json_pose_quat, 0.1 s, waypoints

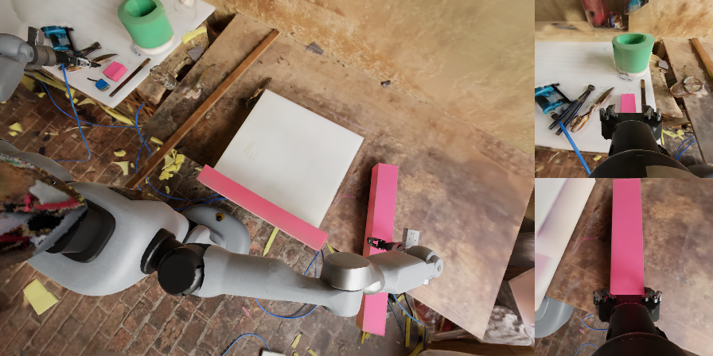R 343 -787 42, 20 5 -98, 23 -97 0, 92. L 502 741 165, 61 0 -79, -1 -100 -1, 80. Camera 140 -359 1072, 23 12 -97, 44 -90 0
{"right": {"position": [0.343, -0.787, 0.042], "rotation": [0.013, -0.988, -0.117, -0.103], "gripper": 0.092}, "left": {"position": [0.502, 0.741, 0.165], "rotation": [0.000, -0.946, 0.008, -0.323], "gripper": 0.080}}

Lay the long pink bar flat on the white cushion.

{"right": {"position": [0.343, -0.789, 0.043], "rotation": [0.010, -0.987, -0.122, -0.100], "gripper": 0.044}, "left": {"rotation": [-0.002, -0.946, 0.013, -0.324]}}
